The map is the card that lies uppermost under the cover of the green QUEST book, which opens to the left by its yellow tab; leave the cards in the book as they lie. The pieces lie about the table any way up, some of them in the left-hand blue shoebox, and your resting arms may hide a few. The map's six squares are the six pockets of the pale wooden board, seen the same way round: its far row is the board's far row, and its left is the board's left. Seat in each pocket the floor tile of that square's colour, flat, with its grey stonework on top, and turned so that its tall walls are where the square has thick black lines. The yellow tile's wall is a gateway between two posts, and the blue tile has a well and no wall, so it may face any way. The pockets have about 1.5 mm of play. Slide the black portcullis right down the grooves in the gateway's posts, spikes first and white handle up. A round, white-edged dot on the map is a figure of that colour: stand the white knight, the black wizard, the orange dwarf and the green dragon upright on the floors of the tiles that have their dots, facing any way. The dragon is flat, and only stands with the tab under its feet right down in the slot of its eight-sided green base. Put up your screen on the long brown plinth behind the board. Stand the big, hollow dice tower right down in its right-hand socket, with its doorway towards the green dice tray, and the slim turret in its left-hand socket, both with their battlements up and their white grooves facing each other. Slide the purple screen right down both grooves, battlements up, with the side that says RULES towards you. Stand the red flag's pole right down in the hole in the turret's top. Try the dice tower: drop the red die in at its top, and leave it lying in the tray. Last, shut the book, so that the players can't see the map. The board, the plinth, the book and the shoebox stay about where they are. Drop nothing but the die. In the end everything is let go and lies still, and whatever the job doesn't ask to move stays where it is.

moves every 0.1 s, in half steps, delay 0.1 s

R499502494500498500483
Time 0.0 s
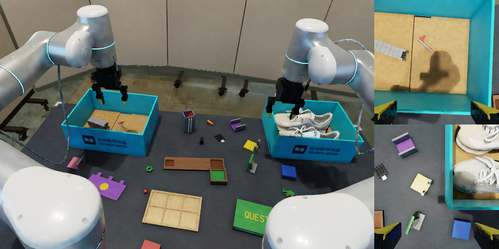C542 R602667452500600505600501495086e643593332 L428666465501600507600499491086e370595352

R499506486500494500483
R499514470500486502473
R500522456500480502481
R502530434500474502480
R498536418500468502488
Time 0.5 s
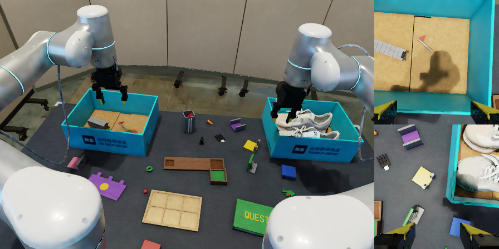C542 R602670445498600506600502507051e645595325 L428666465501600507600499491086e370595352

R495544400500460502494
R494550388500454502500
R491554380500454504500
R490554376500454504500
R492554374502452504500
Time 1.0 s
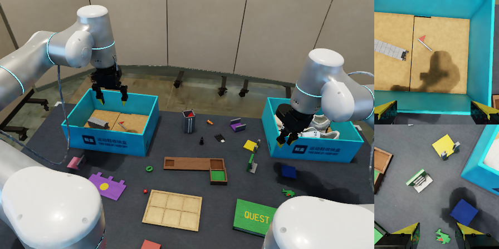C542 R603680421494600506590503544042e651601302 L428666465501600507600499491086e370595352

R490554376502452504500
R490554374502454504500
R488552377504454504500
R490552376505454506500
R488552377505454506500
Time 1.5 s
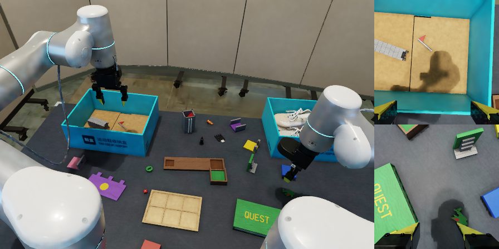C542 R603693392489599506561502580042e650609272 L428666465501600507600499491086e370595352

R490546390502462504500
R489542401502466504500
R491534421504472504500
R492530432502480504500
R490530457500486502500e479482464
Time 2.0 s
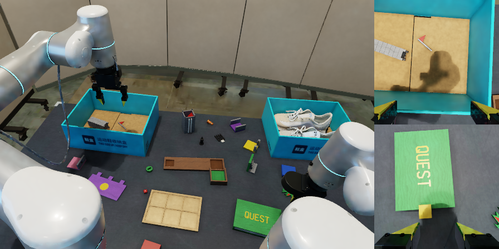C542 R602703369484599505531500595042e641614245 L428666465501600507600499491086e370595352

R490534475500494502500e493478489
R493532485
R495528492
R498514500
R498506500e503488508
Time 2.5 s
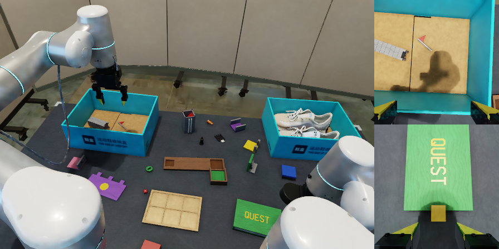C542 R600709364483598505526500597042e638612241 L428666465501600507600499491086e370595352

Re503484506
hold
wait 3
R500506500
R498514500
R496532500
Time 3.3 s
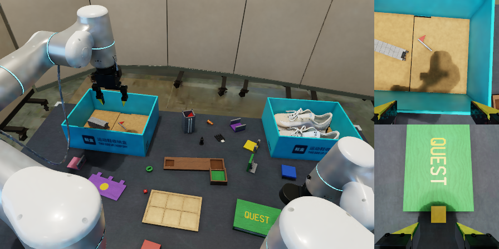C542 R600711364483598505526500597042e639611243 L428666465501600507600499491086e370595352

R492546501e515496527
R490548499e517490533
R493548493
R495536494
R496524498
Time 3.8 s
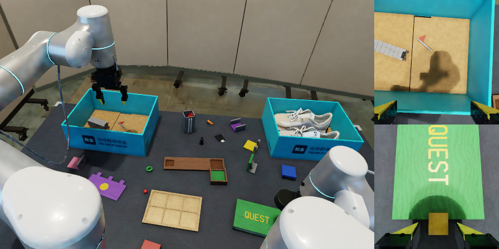C542 R599720365483598505526500597042e641611247 L428666465501600507600499491086e370595352

R498512500500498500477e510480521
R498506500500498500477e510470523
R502504496498500498487
R502504496
R502502496
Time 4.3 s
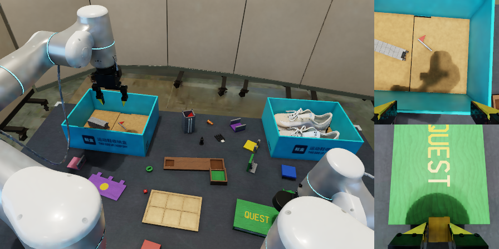C542 R598722365483598505526500597024e643609250 L428666465501600507600499491086e370595352

hold
R502502498500500500506
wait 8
R502498498
R502494496498500498500
R502482496498500496500e503464516
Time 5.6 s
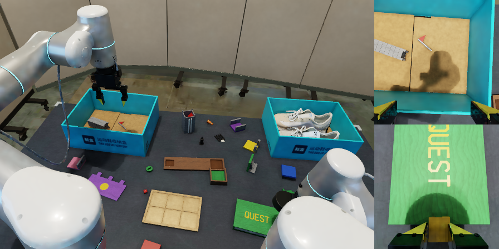C542 R598722365483598505526500597024e643608250 L428666465501600507600499491086e370595352

R502472500497500494500e504452518
R498460502497498492500
R492450503499498492500
R485436507499498488500
R479430510499498488500e495424533
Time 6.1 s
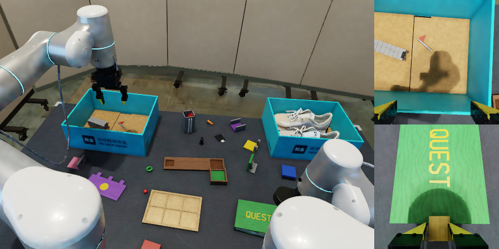C542 R598714364489599502527501596024e643598254 L428666465501600507600499491086e370595352

R471428513499496486500e496420541
R469432511499498486500
R459434514499496488500
R455434514499496488500
R449438517499496486500
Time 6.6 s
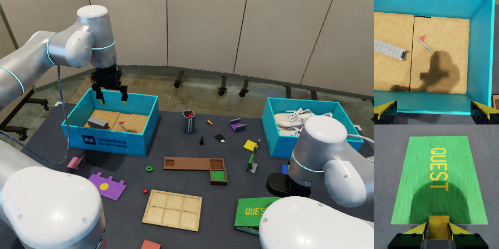C542 R592698366500600499528501596024e641581263 L428666465501600507600499491086e370595352

R447442517499496486500
R443448517499494486500
R441452518497494486500
R438456520497494488500
R434460520499496488500
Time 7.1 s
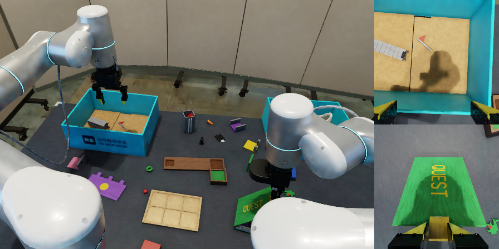C542 R580685370511599496527501596024e639566281 L428666465501600507600499491086e370595352

R432468520499496486500
R432472520497494486500
R430478521497494486500
R432482520499496488500
R436490520499496490500
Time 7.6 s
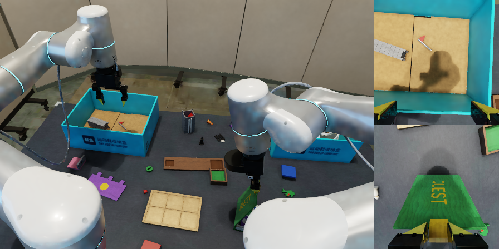C542 R564678374523597493527500596024e631554305 L428666465501600507600499491086e370595352

R443496517497496490500
R455500514497498492500
R463502513499498494500
R477502508
R484502505500498496500
